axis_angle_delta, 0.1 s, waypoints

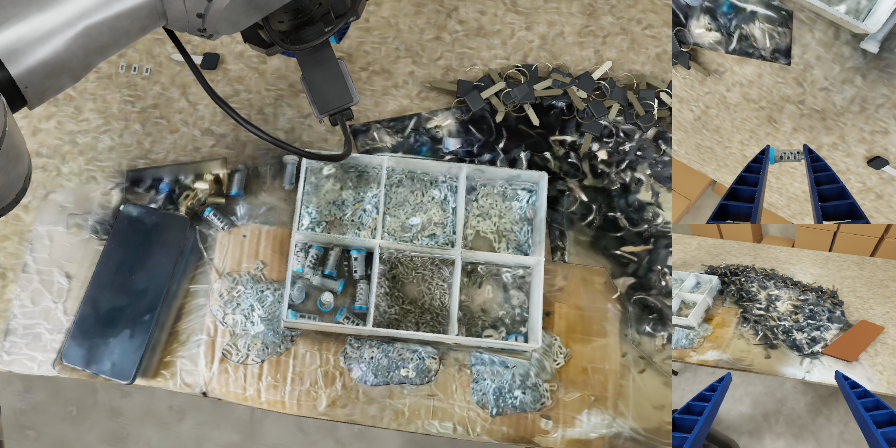R 242 -412 188, 75 31 -59, 40 -91 3, 102. L 546 181 65, 20 -13 -97, -65 73 -23, 33. Camera 146 59 875, 27 5 -96, 34 -94 5

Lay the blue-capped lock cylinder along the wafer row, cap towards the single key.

left position: -0.6 6.0 -0.9; rotation: 0.49 0.25 -0.83 9.0; gripper: 0.0
